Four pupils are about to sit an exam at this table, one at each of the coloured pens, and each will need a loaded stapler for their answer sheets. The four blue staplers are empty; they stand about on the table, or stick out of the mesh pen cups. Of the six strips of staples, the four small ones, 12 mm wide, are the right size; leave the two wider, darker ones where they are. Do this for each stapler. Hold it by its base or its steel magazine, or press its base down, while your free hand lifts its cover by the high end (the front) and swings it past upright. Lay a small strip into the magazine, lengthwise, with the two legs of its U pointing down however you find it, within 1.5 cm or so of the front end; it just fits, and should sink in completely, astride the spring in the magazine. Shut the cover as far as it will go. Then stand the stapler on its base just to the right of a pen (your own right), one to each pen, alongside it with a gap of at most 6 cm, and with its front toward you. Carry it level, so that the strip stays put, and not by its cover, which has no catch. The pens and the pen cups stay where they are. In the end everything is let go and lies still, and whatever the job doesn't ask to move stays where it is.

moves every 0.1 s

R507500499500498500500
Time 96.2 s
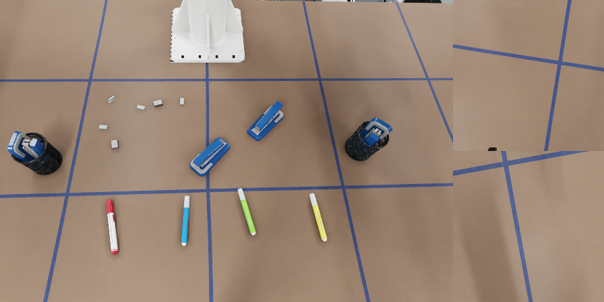C564 R286650353503599514401501513087 L702638354505600499402505483088

R514500499500495500500
R536500497499488500500
R555500496499481500500
R577500494498473500500
R594500493498468500500
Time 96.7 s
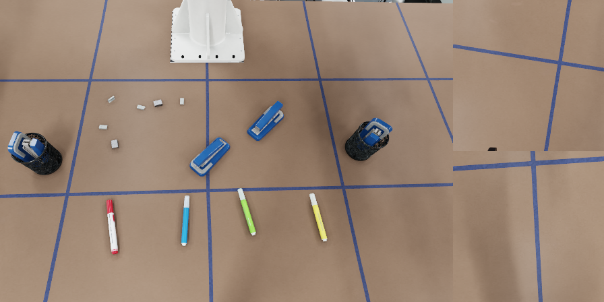C564 R298650352501599514400501499087 L702638354505600499402505483088

R605500492498464500500
R612500492498462500500
R617499491498460499500
R620499491498459499500
R620499491498459499494
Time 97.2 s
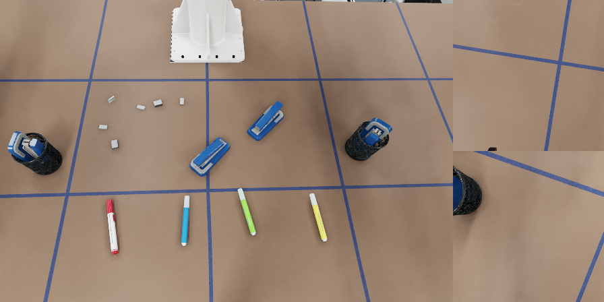C564 R331650349496599511408501460087 L702638354505600499402505483088

R620499492498459498494
R619499492498460498494
R619499492498460498490
R620499492498460498500
R621500492498459498500
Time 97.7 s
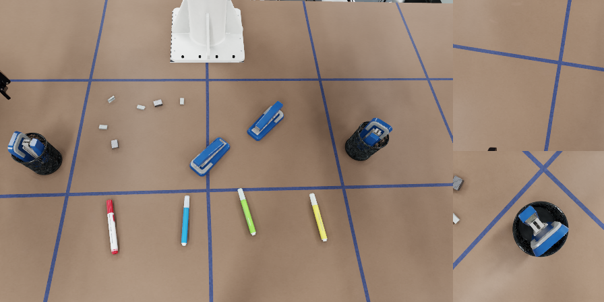C564 R366650345494600507433501426079 L702638354505600499402505483088

R621500492498459498500
R620499492498459498500
R621499492499459498500
R621500492499459498500
R621500492499459498500
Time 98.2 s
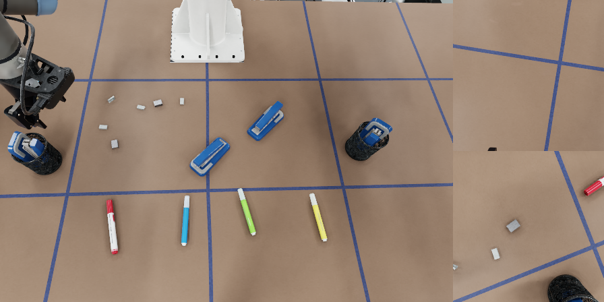C564 R399650343494600503466501406077 L702638354505600499402505483088

R620501492499460498500
R618507492500460498500
R616513492500460498500
R614526493500459497500
R612538493500458497500
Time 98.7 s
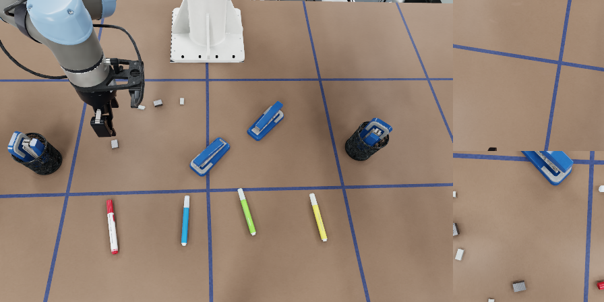C564 R438653340496600500512500401077 L702638354505600499402505483088

R609548493501458497500
R606556493501459498500
R603560493501460498500
R601562494501460498500
R594559494501462498500
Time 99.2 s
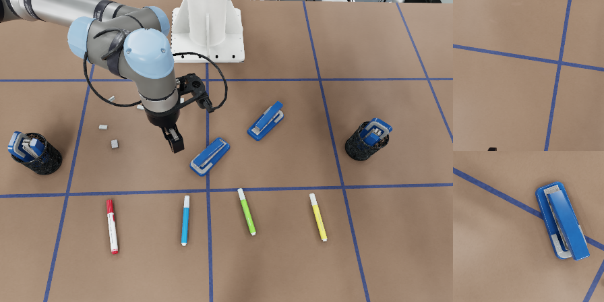C564 R469670337498600500552501415077 L702638354505600499402505483088

R588555495501465498500
R569544496501472498500
R553533498500479499500
R534521499500486499500
R520512500500492499500
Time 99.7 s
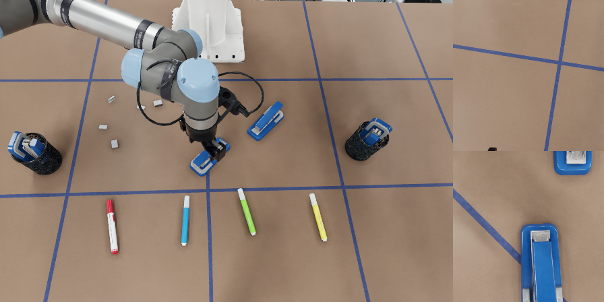C564 R488682336500600500573500432077 L702638354505600499402505483088

R511507500500496500500
R506503500
R504501500
R502501500
R502500501
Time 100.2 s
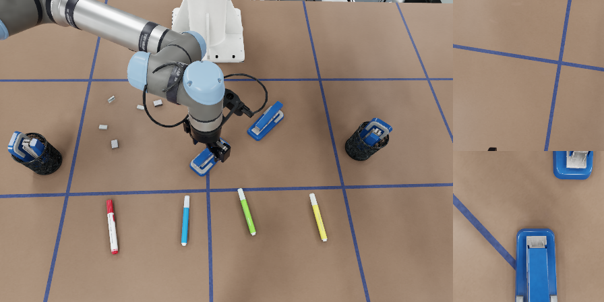C564 R490683335500600500575500434077 L702638354505600499402505483088

hold
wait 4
R499503500
R500506501
R501513502
R501520503
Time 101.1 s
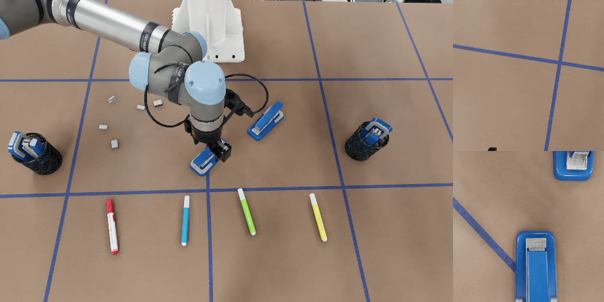C564 R491684336500600500575500434077 L702638354505600499402505483088

R502527505500499500500
R504531507
R505531507
R505529507
R504523505
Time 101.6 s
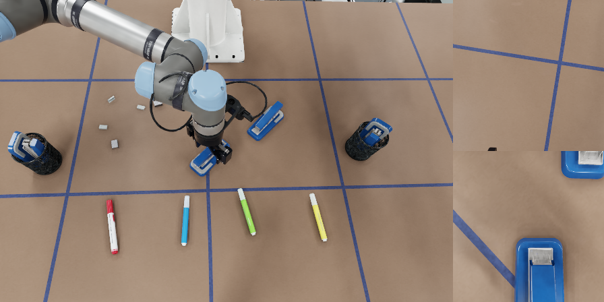C564 R492693338500600500576500435077 L702638354505600499402505483088

R503517503
R502511502500500500460
R501507501500500500460
R501504500500500500460
R500502500
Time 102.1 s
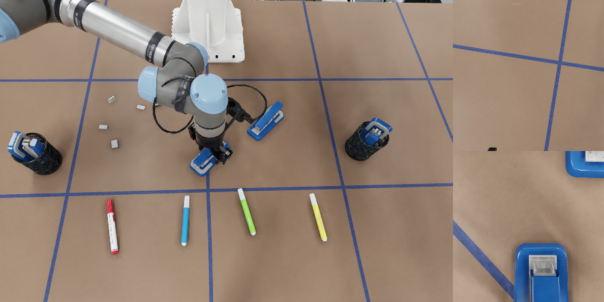C564 R492696338500600500576500435059 L702638354505600499402505483088

R500501500500500500460
R500501500500500500460
R500501500500500500460
R500498500500500500460
R500494500
R500488500500505500490
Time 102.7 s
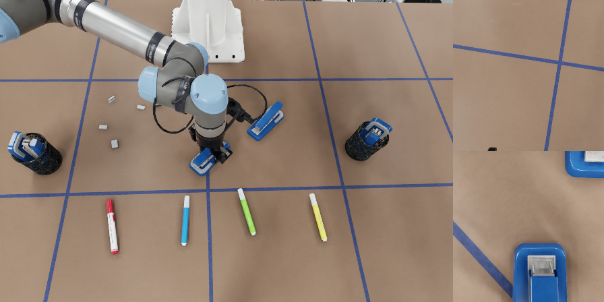C564 R493696339500600500576500435054 L702638354505600499402505483088

R500482500500510500490
R501481500500522500490
R500482500500533500490
R501487500500545500490
R501491500500554500490
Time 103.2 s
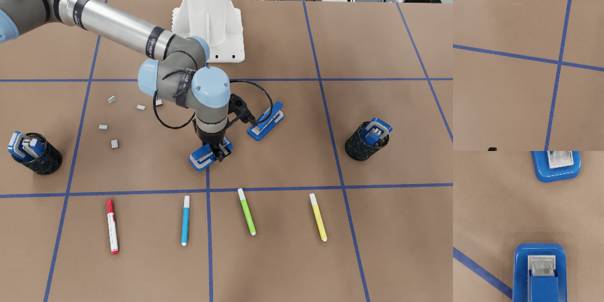C564 R493691339500600500557500418054 L702638354505600499402505483088

R502495500500560500490
R502496500500563500490
R504497501499565500490
R504497501499566500490
R505498502499566500490
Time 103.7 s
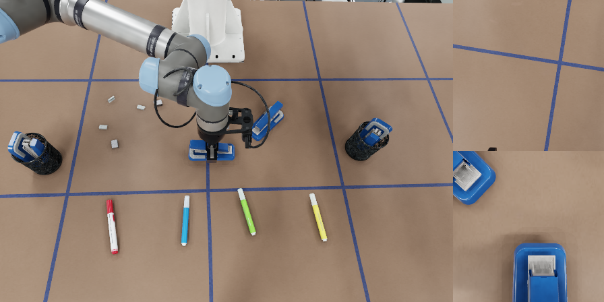C564 R494691340499600500494500400054 L702638354505600499402505483088

R505498503500565500490
R505498503500565499490
R505498503500566499490
R505499503500565500490
R505498503500565500490
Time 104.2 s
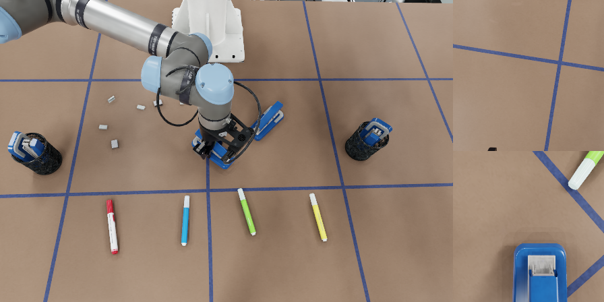C564 R495690341500600500432500427054 L702638354505600499402505483088

R505498503500565500490
R504499502500566500490
R504500502500566500490
R504500502500565500490
R504502502500563500490
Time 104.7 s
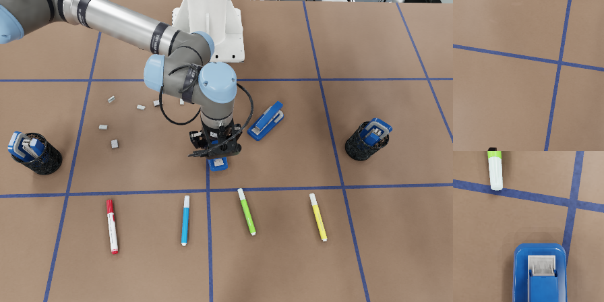C564 R497690341500600500401500486054 L702638354505600499402505483088

R504504502500560500490
R503509502500549500490
R503513502500540500490
R502515501500526500490
R502516500500516500490
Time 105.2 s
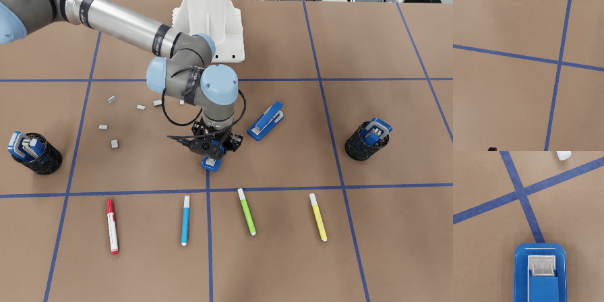C564 R497693342500600500406500534054 L702638354505600499402505483088

R501513500500509500490
R501510500500504500490
R501506500
R501503500
hold
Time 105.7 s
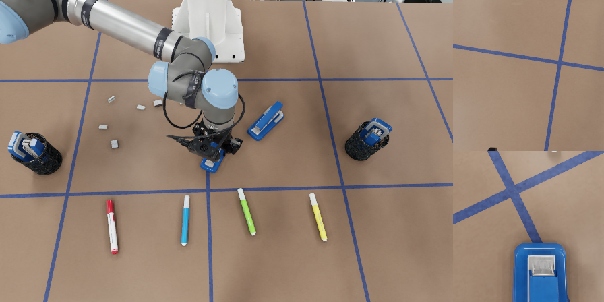C564 R498696342500600500408500539054 L702638354505600499402505483088

hold
hold
hold
R500500499500500500516 L497492500
R500500500500500500516 L495485500499501500500
R500498500500500500516 L487463500497502500500
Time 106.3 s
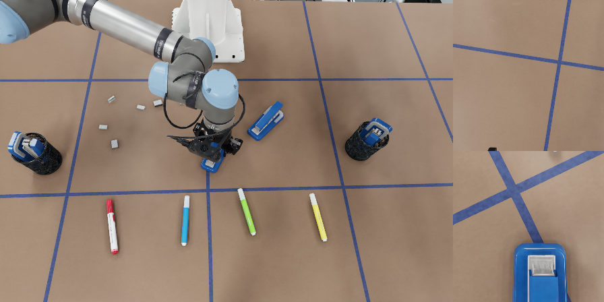C564 R498696342500600500408500539054 L702637354505600499402505483088

R499497500500500500516 L480444500495504500500
R501488502502500499514 L467430500493505500500
R502479504504500498500 L455422501492506499500
R505471512513500494472 L436432502491507499500
R508465519520501491472 L421445503491507499500
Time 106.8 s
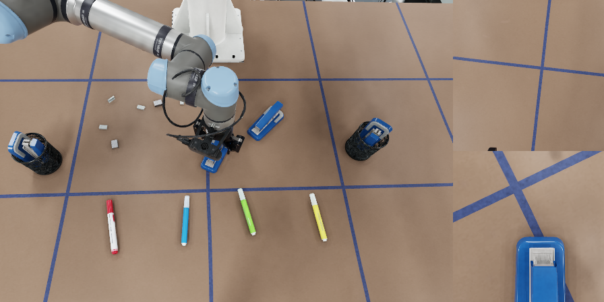C564 R499692343502600505408500539069 L691618354506599492401505488088

R508469521522501490472 L404463504491507500500
R508473520522501491490 L392479506491507500500
R506481514516501493486 L384489507491507500500
R504488508510500496500 L379494507490507500500
R501494503505500498500 L376497507490507501492
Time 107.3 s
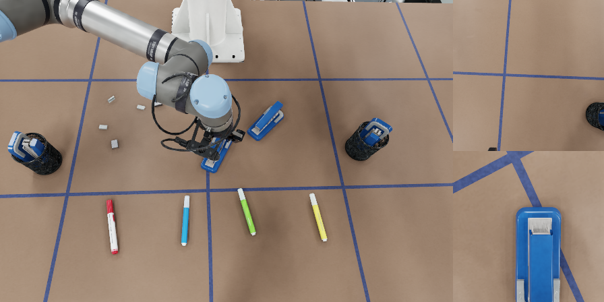C564 R501685349510597524408500540041 L659611355505598482400504495088

R500497501 L375498507490507501492
R500498499 L374498507490508501492
L374499507490508501490
L373498507490508502500
L373498507490508502500
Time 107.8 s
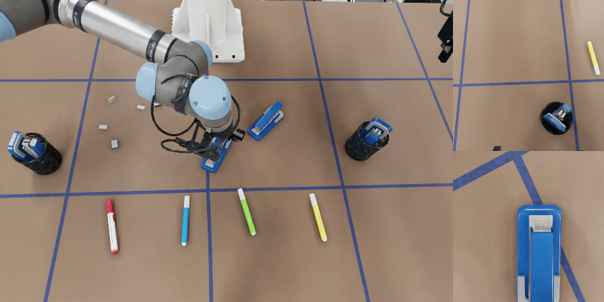C564 R502684349511596525408500540042 L622611357503596472400504503079

L373498507490507502500
L373498507490507502500
L372498507490507502500
L371498507490508502500
L371498507491508503500
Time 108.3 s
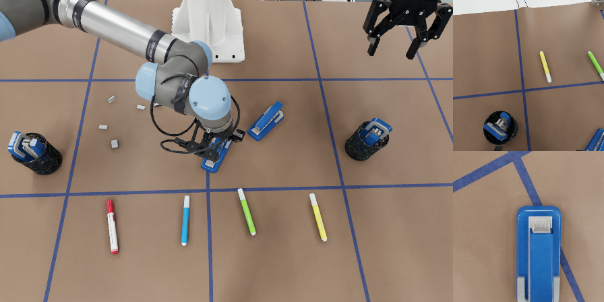C564 R501684349511596525408500540042 L583611358499592462401503510077

L371498508491508503500
L372498508491508503500
L373498508491507503500
L376502507491507503500
L379505507491507503500
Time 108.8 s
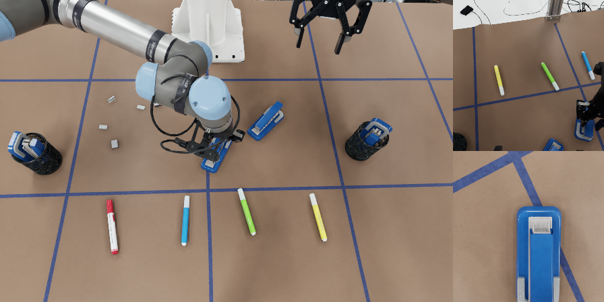C564 R501684349511596525408500540042 L545611360493588454402502518077

L393521506491507503500
L407537506491507503500
L430563505490507503500
L449584504490508503500
L465601503491508503500
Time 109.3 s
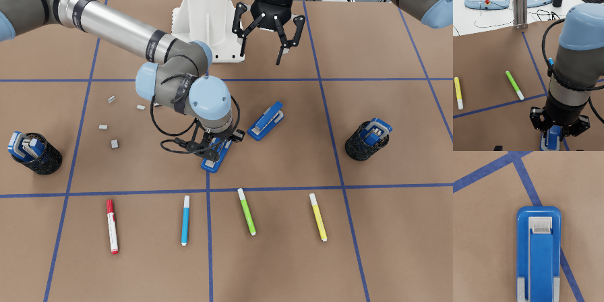C564 R501684349511596525408500540042 L519624362486583446403501526077

L476613502491508503500
L482619502491508503500
L485623502491507503500
L487624502491507503500
L488625502491507504500
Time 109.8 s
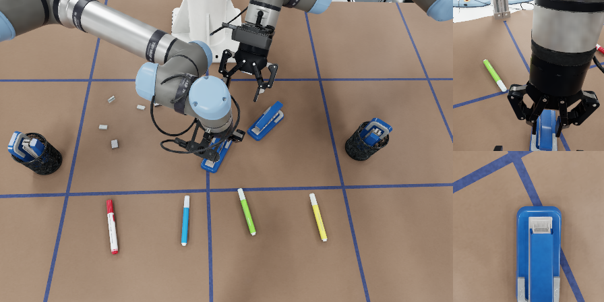C564 R501684349511596525408500540042 L512659362479577440406500533077

L489617502492507503500
L490609502492507503500
L493586502494506503500
L494566502495504502500
L496542501497503502500
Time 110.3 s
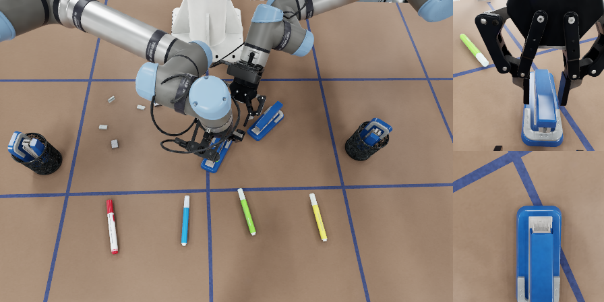C564 R501684349511596525408500540042 L509689362473572436408500539077

L497525501
L498513501
L499506500
L499503500
hold
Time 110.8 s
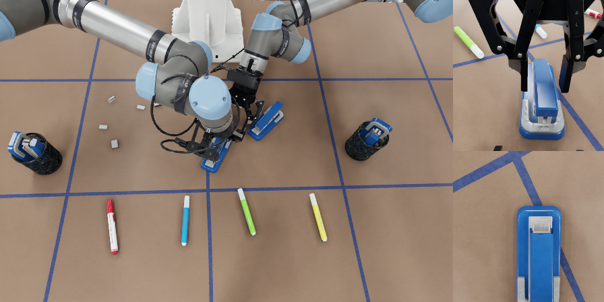C564 R501684349511596525408500540042 L509694362471571435409500540077

hold
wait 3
L497499497
L493499493
L487501483500499500500
L482503473
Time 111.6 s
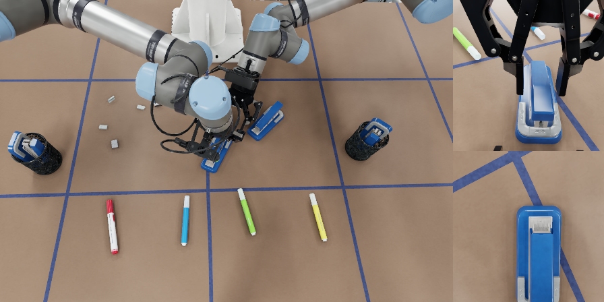C564 R501684349511596525408500540042 L507694361471571435409500540077

L482505466
L482506463
L486505469
L490504476
L494503484500499500460
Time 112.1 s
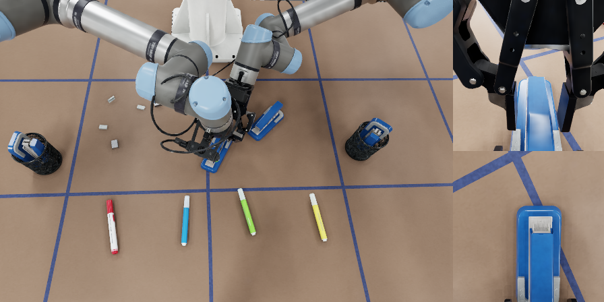C564 R501684349511596525408500540042 L502695353472571435408500540077

L497502490500499500460
L499501494500499500460
L500500497
L500500498500499500460
L501500499500500500460
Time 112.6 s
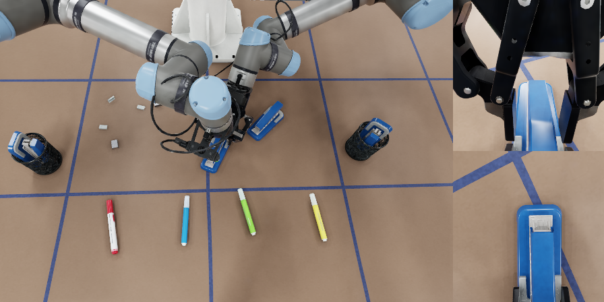C564 R501684349511596525408500540042 L501696350472571435408500539057

L501500499500500500460
L501500499500500500460
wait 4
R500502502500499500492
R500504504499499500492
R500505505499498500492
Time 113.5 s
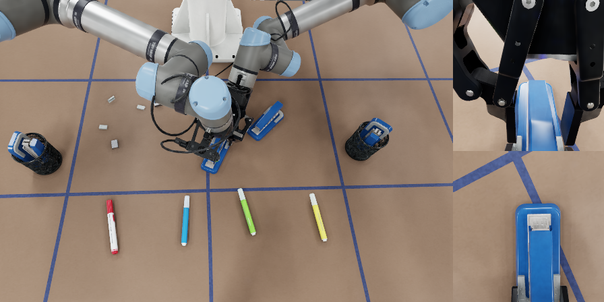C564 R501685349511596525408500540038 L502696350472571435408500539057

R500506507498497501490
R500505506499498500464
R500504504499498500466
R499503503500499500466
R499502502500499500468
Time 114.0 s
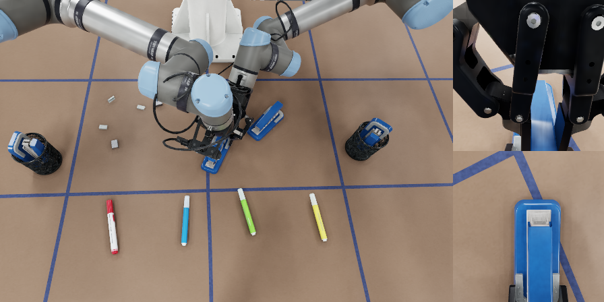C564 R502686350510597524408500538025 L502696350472571435408500539057

R499495500501499500475
R499489498501500499475
R497480494503500499475
R496471490504500498490
R493466483505500498490
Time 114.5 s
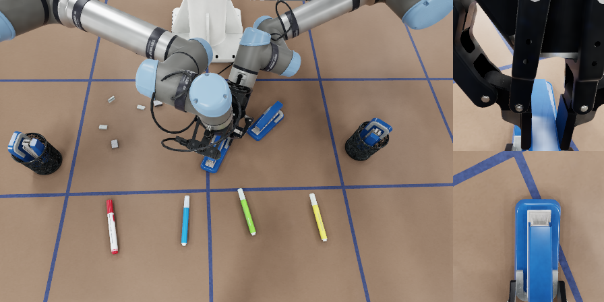C564 R501683350510596525407500538025 L501696350472571435408500539057

R491464477506500498490
R489465471506500497490
R487468466506500497490
R485473463506500497490
R484478460505500498490
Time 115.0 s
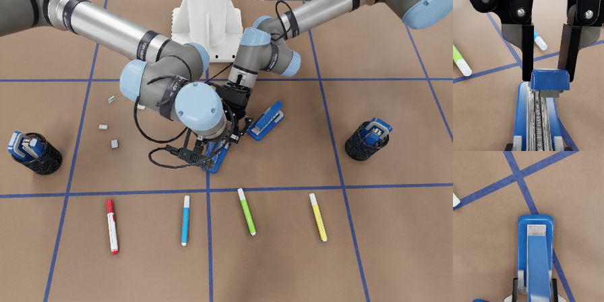C564 R498673342513594532407500537025 L501696350472571435408500539057

R484483459503500499490
R484488459
R484493459
R484497460
R484502461
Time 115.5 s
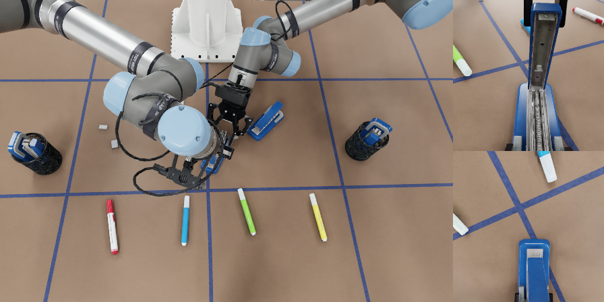C564 R493669330514593534407500537025 L501696350472571435408500539057

R485505463
R486509466
R487512468
R488513472
R490514475
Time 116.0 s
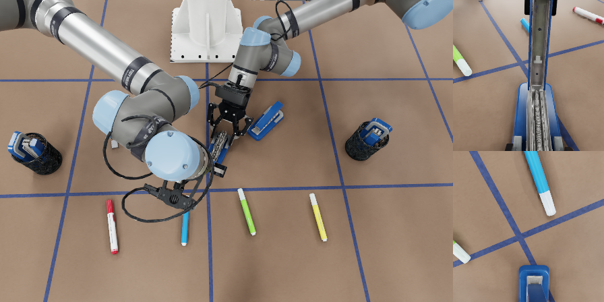C564 R489672320514593534407500537025 L502696350472571435408500539057

R493511483500500500525
R495508489500500500525
R499490498500500500525
R502473506500500500525
R504459511500500500520
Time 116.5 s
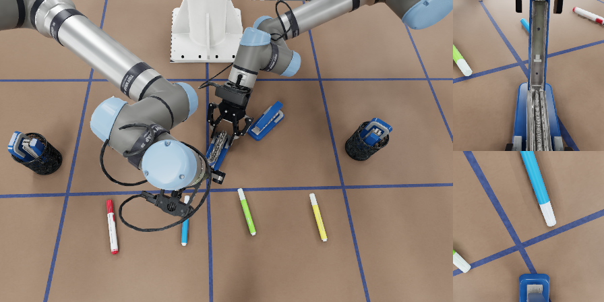C564 R489671318514593534407500537047 L502696350472571435408500539057

R504450513
R500464517
R496478521500498500500
R488498536500495500500
R482513551500491500500
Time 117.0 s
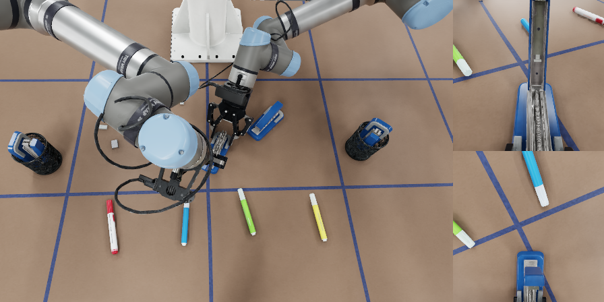C564 R489662324513593534407500536050 L502696350472571435408500539057

R476527572499488500478
R471535586499485500478
R467539596499483500478
R465542602499482500490
R463542605498482500491
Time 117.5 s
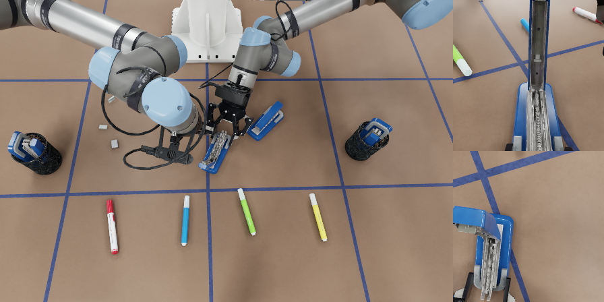C564 R480672349508593535402500521027 L502696350472571435408500539057

R463543606498482500500
R465540600498483500500
R468537593498484500500
R474529574499487500500
R480522557499490500500
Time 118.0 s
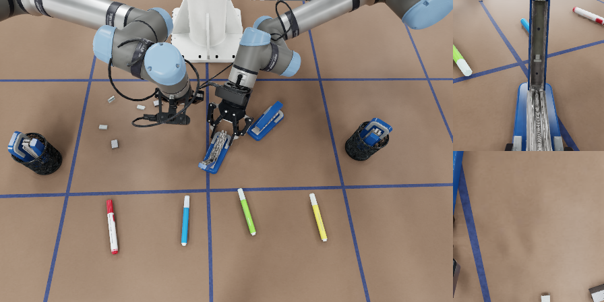C564 R472683376502594534400500505028 L502696350472571435408500539057

R487514537500493500500
R492509522500496500500
R496505511
R498502505
R499501503
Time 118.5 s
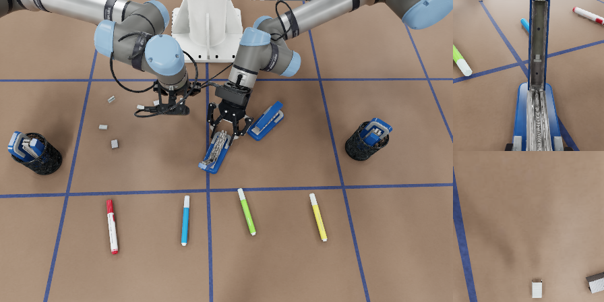C564 R468687385500594534400500500028 L502696350472571435408500539057

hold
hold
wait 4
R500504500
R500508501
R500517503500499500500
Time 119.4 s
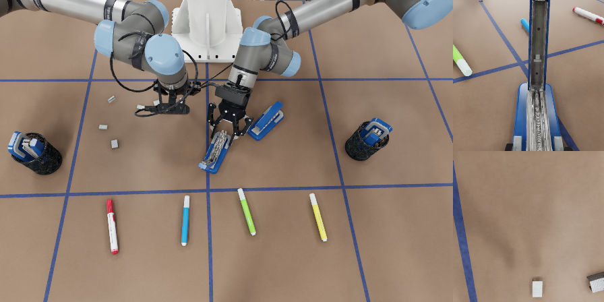C564 R469687386500594534400501499028 L502696350472571435408500539057

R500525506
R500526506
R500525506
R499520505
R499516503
